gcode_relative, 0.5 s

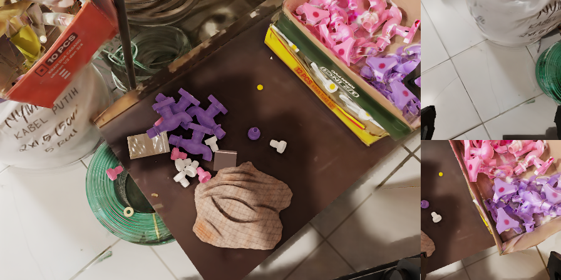R 273 -350 316, 48 0 -88, 3 -100 2, 90. L 275 355 307, 46 0 -89, -1 -100 -1, 90. Camera 132 4 753, 28 -9 -95, -26 -97 2

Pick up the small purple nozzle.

T1 G91 G1 X4.5 Y32.3 Z-30.9 A2.1 B-5.4 C8.5 S76.3
T2 G91 G1 X-0.9 Y-35.5 Z-9.1 A-0.8 B-2.0 C-6.5 S79.3
